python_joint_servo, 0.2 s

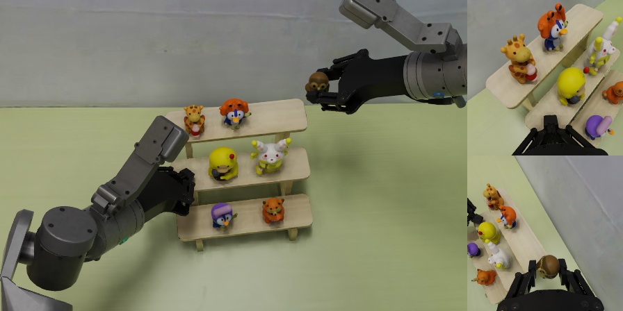R joints 48 28 -44 -67 17 32 52, 579 -63 207, 33 69 -64, 90 -43 0, 30. L joints -5 21 13 -96 -2 39 -34, 499 123 108, 61 -51 -61, -65 -76 -1, 0. Camera 121 75 905, 46 -2 -89, -4 -100 0
right.servo_j([0.838, 0.488, -0.765, -1.177, 0.295, 0.563, 0.901])
right.gripper.move(0.030)
left.servo_j([-0.087, 0.364, 0.219, -1.683, -0.029, 0.686, -0.594])
left.gripper.move(0.000)

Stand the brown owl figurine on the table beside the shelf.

right.servo_j([0.667, 0.534, -0.662, -1.324, 0.338, 0.658, 0.695])
right.gripper.move(0.000)
left.servo_j([-0.082, 0.365, 0.220, -1.679, -0.028, 0.693, -0.593])
